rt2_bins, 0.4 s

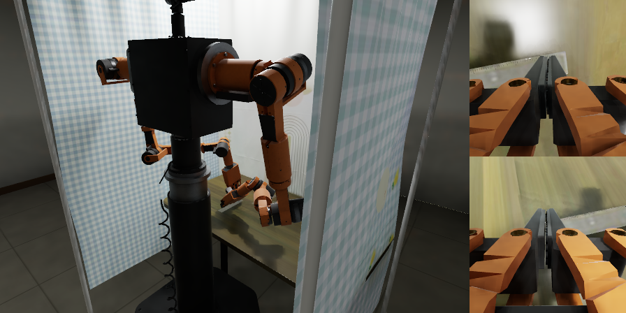R 293 99 31, 22 71 -67, 96 -28 1, 1. L 405 102 26, 26 -4 -97, 95 -15 26, 0. Camera -602 -723 726, 72 60 -34, 64 -77 0

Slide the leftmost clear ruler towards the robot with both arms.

0 124 112 167 128 129 130 98 127 130 168 129 128 128 97
